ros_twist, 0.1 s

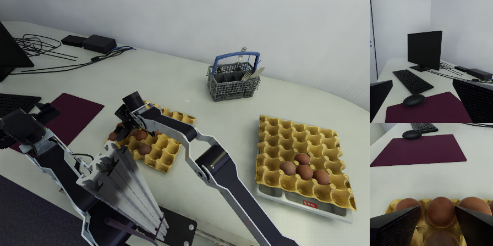R 248 333 56, 4 76 -65, 100 -6 -1, 49. L 89 539 225, 34 94 -2, 94 -34 2, 88. Camera -61 -66 627, 58 22 -79, 35 -94 0

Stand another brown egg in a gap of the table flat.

right_twist: {linear: {x: -0.004, y: -0.006, z: 0.063}, angular: {x: 0.00, y: 0.00, z: 0.00}}
right_gripper: {position: 0.050}
left_twist: {linear: {x: 0.000, y: 0.000, z: 0.000}, angular: {x: 0.00, y: 0.00, z: 0.00}}
left_gripper: {position: 0.088}
